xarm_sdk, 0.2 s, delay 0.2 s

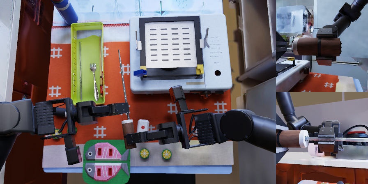R 223 42 200, -16 98 9, -2 9 -100, 30. L 305 67 200, 16 -98 -8, -4 8 -100, 5. Camera 230 11 843, 19 2 -98, 1 -100 -2
right.set_servo_cartesian([222.6, 42.0, 200.3, -84.8, 0.2, 9.2])
right.set_gripper_position(239)
left.set_servo_cartesian([305.2, 67.1, 200.2, -94.7, -1.3, -170.5])
left.set_gripper_position(37)

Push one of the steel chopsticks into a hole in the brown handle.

right.set_servo_cartesian([222.7, 42.0, 200.3, -84.9, 0.2, 9.1])
right.set_gripper_position(0)
left.set_servo_cartesian([294.5, 66.3, 199.0, -94.7, -1.5, -170.4])
left.set_gripper_position(0)
